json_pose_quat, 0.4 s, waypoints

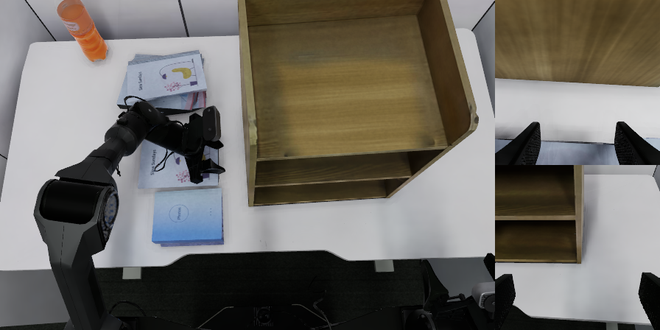R 101 -300 259, 86 7 -50, 6 -100 -2, 99. L 375 103 56, -8 -62 -78, -99 -4 13, 57. Camera 46 31 957, 32 1 -95, -3 -100 -2
{"right": {"position": [0.101, -0.300, 0.259], "rotation": [0.027, -0.866, -0.022, -0.498], "gripper": 0.099}, "left": {"position": [0.375, 0.103, 0.056], "rotation": [0.269, 0.698, -0.637, 0.189], "gripper": 0.057}}

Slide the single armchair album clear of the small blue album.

{"left": {"position": [0.379, 0.085, 0.026], "rotation": [0.260, 0.701, -0.634, 0.196], "gripper": 0.056}}
